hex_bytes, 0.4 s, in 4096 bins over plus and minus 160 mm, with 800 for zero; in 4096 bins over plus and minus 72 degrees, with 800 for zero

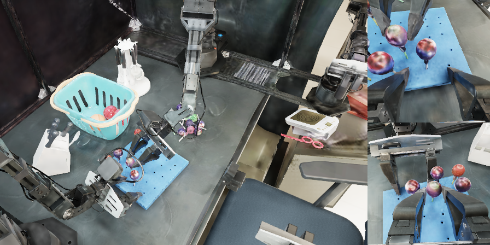R -142 706 502, -73 41 -55, -61 -4 79, 25. L -147 758 447, 58 57 59, 70 2 -71, 63. Camera 782, 1 73 68, 100 -1 0

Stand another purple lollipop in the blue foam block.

84485D5FD88C7F974762A7FA7FC7FF7FB7FF805000
